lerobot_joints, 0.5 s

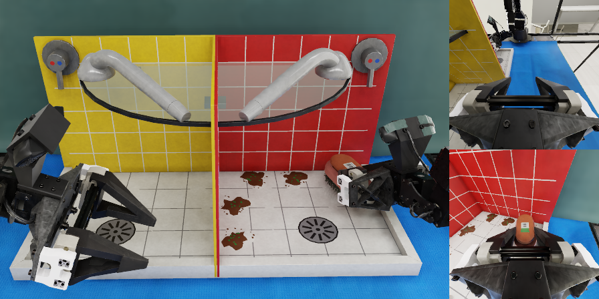R joints -14 14 67 59 -68 -7, 230 -230 70, 90 33 -29, 34 -94 -1, 44. L joints -15 -15 62 -31 -30 22, -44 95 166, 1 -94 -35, -100 -1 -1, 62. Camera -407 -1 508, 85 1 -52, 0 -100 0
{"right_j1.pos": -13.6, "right_j2.pos": 13.6, "right_j3.pos": 67.2, "right_j4.pos": 59.0, "right_j5.pos": -67.7, "right_j6.pos": -7.4, "right_grip.pos": 71, "left_j1.pos": -15.4, "left_j2.pos": -15.1, "left_j3.pos": 62.2, "left_j4.pos": -30.5, "left_j5.pos": -29.6, "left_j6.pos": 21.9, "left_grip.pos": 99}

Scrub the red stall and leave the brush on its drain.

{"right_j1.pos": -15.9, "right_j2.pos": 16.7, "right_j3.pos": 65.2, "right_j4.pos": 54.3, "right_j5.pos": -67.5, "right_j6.pos": -6.8, "right_grip.pos": 0, "left_j1.pos": -15.4, "left_j2.pos": -15.1, "left_j3.pos": 62.2, "left_j4.pos": -30.5, "left_j5.pos": -29.6, "left_j6.pos": 21.9, "left_grip.pos": 100}
